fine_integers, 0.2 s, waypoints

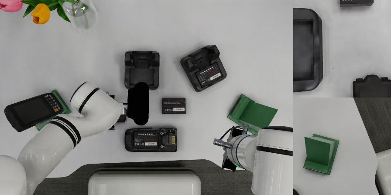R 245 -189 199, -3 -8 -100, -95 31 0, 0. L 343 91 14, 0 0 -100, -100 4 0, 60. Camera 296 -4 878, 10 -1 -99, -3 -100 0
24546,-18854,19913,18021,-24852,723,0,34309,9119,1360,21782,-22592,-39,6019

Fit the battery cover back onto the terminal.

24543,-18850,19912,18016,-24859,707,0,34406,9014,1355,21787,-22610,-35,1963
